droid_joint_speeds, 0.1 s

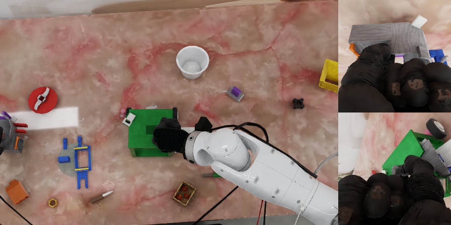R joints -62 -45 33 -109 -130 -32 -9, 432 -44 135, 53 -6 -85, -10 -99 1, 11, tips 19 -134 193, 11 -159 193, 8 -122 129, 21 -120 123, 32 -118 111. L joints 104 -25 -78 -93 32 2 -1, 440 419 92, 19 -46 -87, 93 37 1, 1, tips 3 135 182, -3 153 184, -1 122 126, 9 123 120, 18 125 100. Camera 79 -20 1214, 34 -3 -94, -9 -100 0

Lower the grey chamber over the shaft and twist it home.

[0.09, -0.29, -0.04, 0.10, 0.03, -0.22, 0.14, 0.98, 0.000, 0.000, 0.000, 0.000, 0.000, 0.000, 0.000, 0.000, 0.000, 0.000, 0.000, 0.000, 0.000, 0.000, 0.000, 0.00, 0.00, 0.00, 0.00, 0.00, 0.00, 0.00, 1.00, 0.000, 0.000, 0.000, 0.000, 0.000, 0.000, 0.000, 0.000, 0.000, 0.000, 0.000, 0.000, 0.000, 0.000, 0.000]
